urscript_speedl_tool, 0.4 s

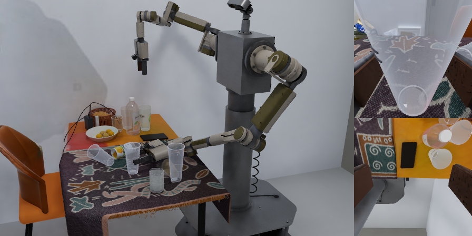R -194 512 2179, 2 100 2, -34 -1 94, 84. L -209 841 1732, -88 16 -45, -46 1 89, 65. Camera 912, 0 34 94, 100 0 0

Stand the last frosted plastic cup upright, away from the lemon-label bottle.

speedl(in_tool([0.000, 0.000, 0.000, 0.00, 0.00, 0.00]), a=5) # right
rq_move(0) # right
speedl(in_tool([-0.007, 0.001, -0.004, 0.00, -0.04, -0.03]), a=5) # left
rq_move(0) # left
